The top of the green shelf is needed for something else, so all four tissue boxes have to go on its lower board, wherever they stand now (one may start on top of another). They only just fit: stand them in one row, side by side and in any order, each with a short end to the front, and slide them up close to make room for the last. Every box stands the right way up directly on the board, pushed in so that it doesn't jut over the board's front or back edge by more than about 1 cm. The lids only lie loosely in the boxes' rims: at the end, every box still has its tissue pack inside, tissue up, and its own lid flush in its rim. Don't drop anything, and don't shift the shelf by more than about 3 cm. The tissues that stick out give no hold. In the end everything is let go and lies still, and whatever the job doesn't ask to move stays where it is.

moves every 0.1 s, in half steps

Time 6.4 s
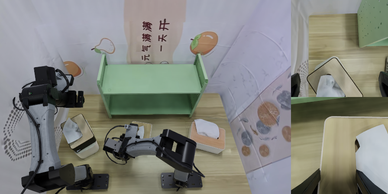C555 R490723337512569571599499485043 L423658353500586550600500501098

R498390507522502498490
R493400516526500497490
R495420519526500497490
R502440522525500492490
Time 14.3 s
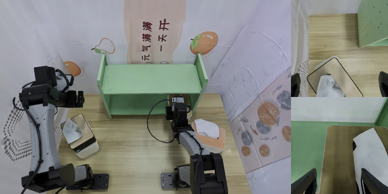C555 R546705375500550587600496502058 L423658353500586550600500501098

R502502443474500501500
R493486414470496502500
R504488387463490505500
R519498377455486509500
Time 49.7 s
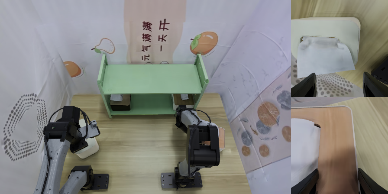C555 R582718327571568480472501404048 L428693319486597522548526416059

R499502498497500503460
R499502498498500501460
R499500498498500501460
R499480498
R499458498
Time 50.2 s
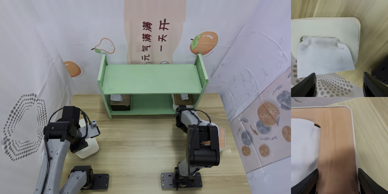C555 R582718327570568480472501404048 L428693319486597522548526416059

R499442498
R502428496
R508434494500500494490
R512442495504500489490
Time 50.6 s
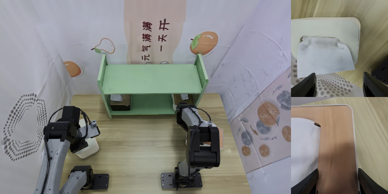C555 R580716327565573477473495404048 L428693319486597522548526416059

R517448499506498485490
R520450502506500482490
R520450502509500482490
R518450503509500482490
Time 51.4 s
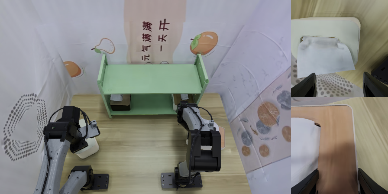C555 R580711326565572478472496404048 L428693319486597522548526416059

R506486508497480490490
R493488511490464498490
R466488513485434507490
R442490515482410513490
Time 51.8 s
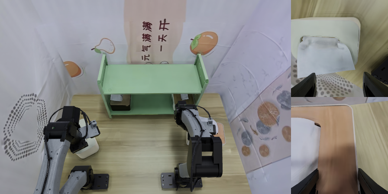C555 R578707327569572489490494401048 L428693319486597522548526416059

R429492515485398513490
R425494519489398515490
R421498522493402514490
R417502525496404514490
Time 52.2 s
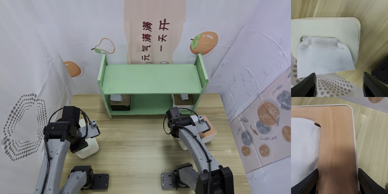C555 R569702327564574521540492409048 L428693319486597522548526416059

R411504528497402515490
R407502529499400517490
R401498531502398514490
R395494536503396513490
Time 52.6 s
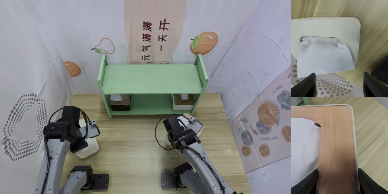C555 R560700327546577545577492436048 L428693319486597522548526416059

R385482550518396509490
R378470563531396508490
R364454575552398509490
R355436582568404513490
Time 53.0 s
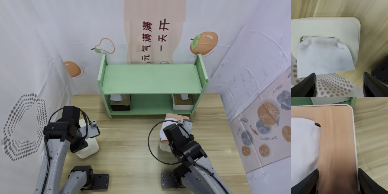C555 R550699330522572566597492477048 L428693319486597522548526416059

R379456568554430517490
R409472550538456523490
R433474541525476523490
R440472537522482526490
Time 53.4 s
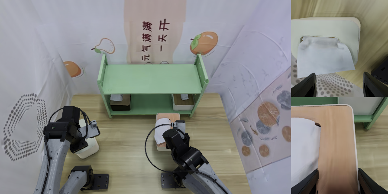C555 R544700332510565575599491494048 L428693319486597522548526416059

R438462539523482528490
R438460539523484528490
R438460539523484528490
R438460539523484528490
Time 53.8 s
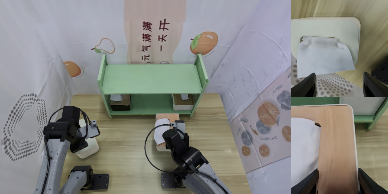C555 R543700332509565575600491496048 L428693319486597522548526416059

R444462539523486528490
R450462537522488526490
R459462535522492523490
R467460533521496522490
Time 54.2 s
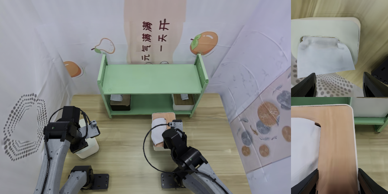C555 R539700333501564576600496501048 L428693319486597522548526416059

R475460529520500517490
R481464527517500514490
R487470522516502513490
R490472516513502510490
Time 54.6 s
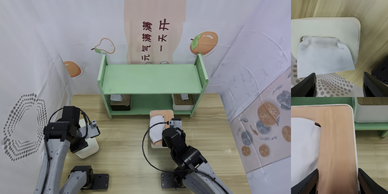C555 R537698336498561579600500502048 L428693319486597522548526416059

R492478512512502508490
R496484508508502506490
R501490504505502503490
R504494502
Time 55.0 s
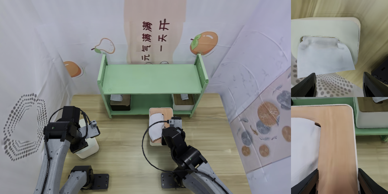C555 R536696337496558581600503502048 L428693319486597522548526416059

hold
hold
hold
hold
R493496514503498500490
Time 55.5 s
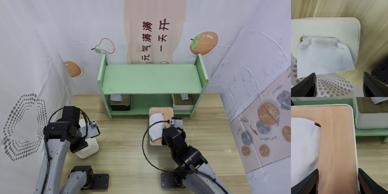C555 R536695337496557582600504502048 L428693319486597522548526416059

R488488529507494502490
R487488553510492502490
R485490570510490502490
R485496575507490502490
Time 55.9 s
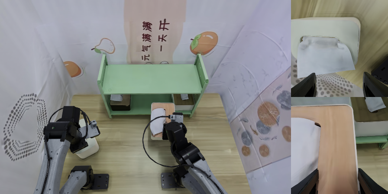C555 R538695344500556583600503498048 L428693319486597522548526416059

R482496575507488502490
R480494569507488505490
R482492565507490505490
R482486565509490505490
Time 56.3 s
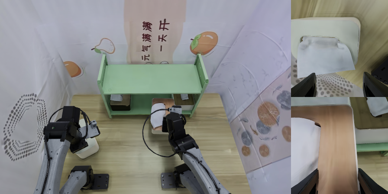C555 R539699354501558581600501498048 L428693319486597522548526416059

R480480569509488505490
R484478574512488505490
R487472578512488505490
R488468573514490507490
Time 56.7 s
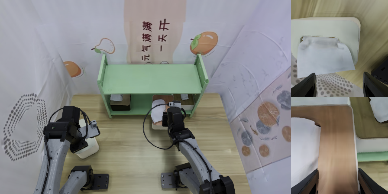C555 R540702363501559580600501497048 L428693319486597522548526416059

R492474562511492504490
R488478542508492504490
R489482530508492504490
R490494519503492503490
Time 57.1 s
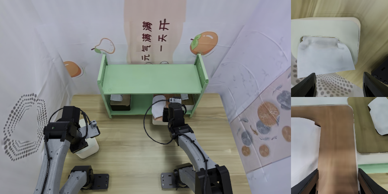C555 R541702368501557582600502497048 L428693319486597522548526416059

R492504515498494501490
R491504511498494501490
R490504506498494501490
R490506503496494501490
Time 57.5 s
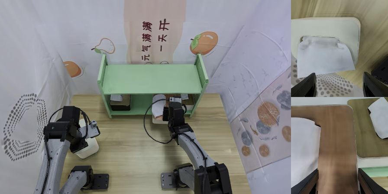C555 R541702370501556583600502497048 L428693319486597522548526416059

R490506503496494501490
R491506502496494501490
R491506502496494501490
R490506501496494501490
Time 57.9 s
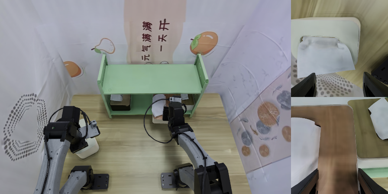C555 R541702370501556583600502498048 L428693319486597522548526416059

R492506499496494501490
R493506498496496501490
R495506497
R495506497
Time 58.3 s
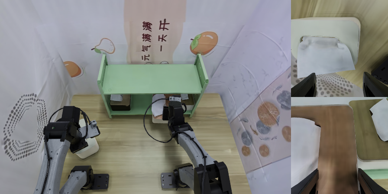C555 R541701371500557582600502499048 L428693319486597522548526416059

R496506495
R496506495
R498506494
R498506494
R499506496
R499506496
R499506496
R499506496
R500506497
R502506496
R500506497
R499504496497498500516
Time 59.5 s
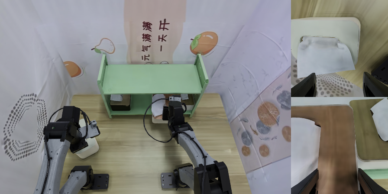C555 R541701371500557582600502499048 L428693319486597522548526416059

R499504496498498501516
R500506497497500500515
R504514492
R508518491495502494500
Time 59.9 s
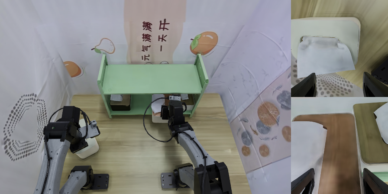C555 R539700371497556583600505501063 L428693319486597522548526416059

R511516491495502494500
R514520483488504492500
R516524476483504489500
R524502441477508488500
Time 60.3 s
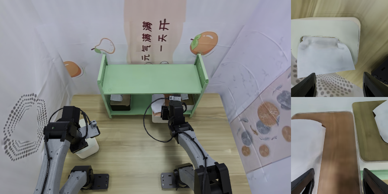C555 R540700370498557582600504500063 L428693319486597522548526416059

R530480412474512488500
R514474386476514487500
R491474380477516485500
R470492392487512490500
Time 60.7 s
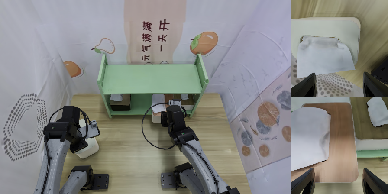C555 R537693355500562578600500499063 L428693319486597522548526416059

R468502406495512494500
R474536441508508504500
R476566471519502513500
R486596514515498508500
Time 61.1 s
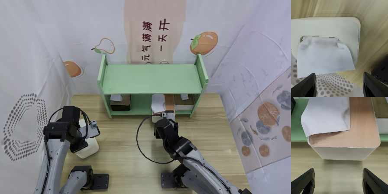C555 R530700344496561579600502503063 L428693319486597522548526416059

R483584551514492504500
R486532580511492501500
R491498589507492499500
R492474587510492502500
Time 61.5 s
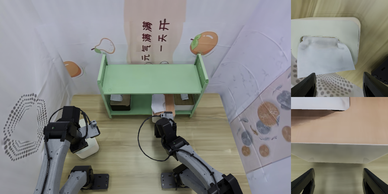C555 R532713352499565576600499502063 L428693319486597522548526416059

R490462584513492503500
R486462590517492504500
R487464597517492504500
R495470590513498503500
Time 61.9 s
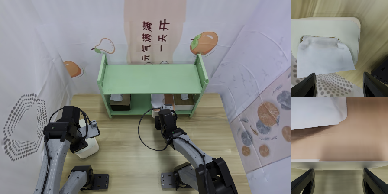C555 R532713363498566575600499503063 L428693319486597522548526416059

R502472580510502502500
R499472555511502501500
R498474535511502501500
R496476524511500501500
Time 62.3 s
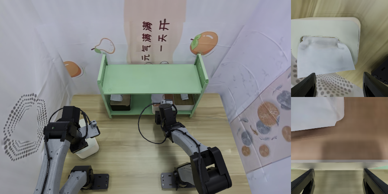C555 R533713368499566575600499502063 L428693319486597522548526416059

R498476523511500501500
R498476523511500501500
R498476523511500501500
R497476521511500501500
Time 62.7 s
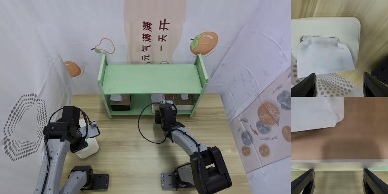C555 R533712369499565576600499502063 L428693319486597522548526416059

R497478518508500501500
R497484513506500500500
R500492506
hold
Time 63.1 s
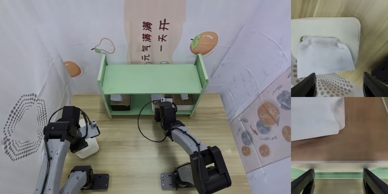C555 R532709372498562578600500502063 L428693319486597522548526416059

R503504497
R503504497
R502506496
R502506496
R503504497
R503504497
R503506497
R502504496
R502504496
R503514469493502498500
R505522441488504495500 L501498502
R535518395473508496500 L501504504503500500500
R562518356459510498500 L501512507
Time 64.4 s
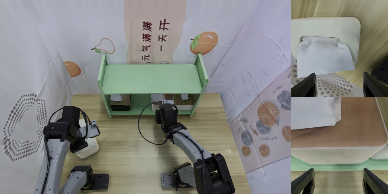C555 R534707366500563578600499500063 L428693320486596523548526417059

R596500357453520503500 L501522507504500499500
R615496367448528507500 L501534507
R611486386452530509500 L501540504503500500507
R595474402461526509500 L500538506503500500507
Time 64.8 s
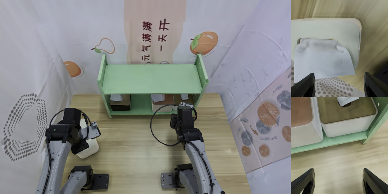C555 R555698351513572568598502479063 L428697320486596523548527417063

R585470405465524508500 L501536507503500500508
R583466407468524509500 L501534507
R588462408471526506500 L501536507
R593456412474530506500 L502536506
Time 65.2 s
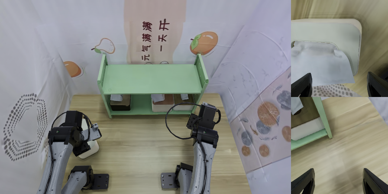C555 R575686340529576558590500456063 L428702320486596524548527417069

R569468439482524507500 L501532502500500500500
R547478469491516505500 L502526496497500500500
R508504488494502508500 L500518497
R491510492494496508500 L500512497
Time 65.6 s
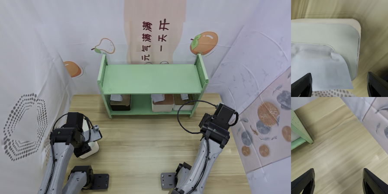C555 R586681335537578551583497445063 L428704320486596523548527417069

R482510494496496508500 L502510499
R481508493496494508500 L502510499
R481508493498494507500 L502510499
R481508493498496507500 L502510499
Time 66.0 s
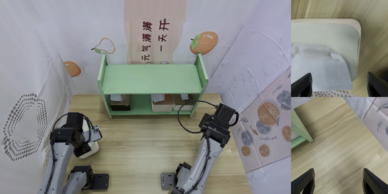C555 R585682335535578551584498445063 L428705320486596523548527417069

R485506494497496505500 L502508499
R489504496 L502504499
R493504498
R497502500
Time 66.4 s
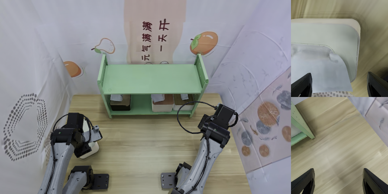C555 R584682334533580550584499446063 L428705319486596522549526417069

hold
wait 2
L501522507503502500500
L502544514506502498500
L502560512
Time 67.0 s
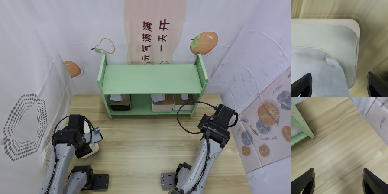C555 R584682334533580550584499446063 L428710319486597522549526417069

L500558513506502500500
L502544512504502499500
L501532507503502500500
L501516507
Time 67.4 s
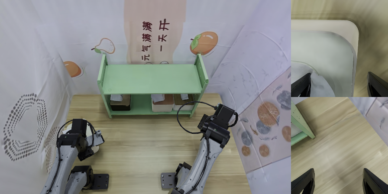C555 R584682334533580550584499446063 L428718319486597521549526417069

L502506506
L500500506
L501498504
hold
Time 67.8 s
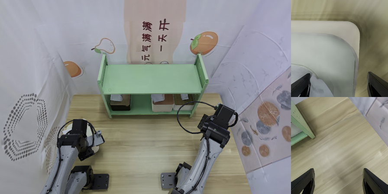C555 R584682334533580550584499446063 L428719319486596522549526417069

hold
hold
L500498503500502500470
L500498500500502500470
L498498501500502500484
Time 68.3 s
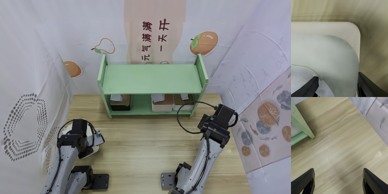C555 R584682334533580550584499446063 L428719320486596523549527417045

L500500500500500500495
L500500500500500500495
L500500500500502500495
L500500500500500500460
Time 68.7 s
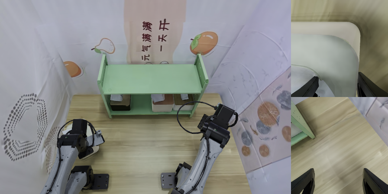C555 R584682334533580550584499446063 L428719320486596523549527417045

hold
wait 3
L500468500
L500438500504500502490
L500412503507500502490
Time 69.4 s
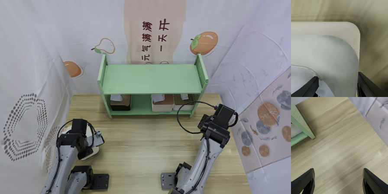C555 R584682334533580550584499446063 L429716317487597519548523416045

L497398513511500504490
L496420524517500504490
L495446525517498504490
L494468521514498504490
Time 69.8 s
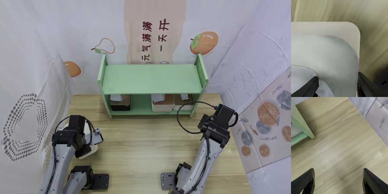C555 R584682334533580550584499446063 L429708317487597519547523415045

L494474521511498504490
L493472526514498504490
L494472531517498504490
L494472531517498504490
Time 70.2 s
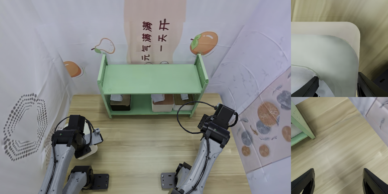C555 R584682334533580550584499446063 L429707317487597519547523415045

L493480526514498504490
L494488518511498504490
L495494512507498502490
L505496503504494502490
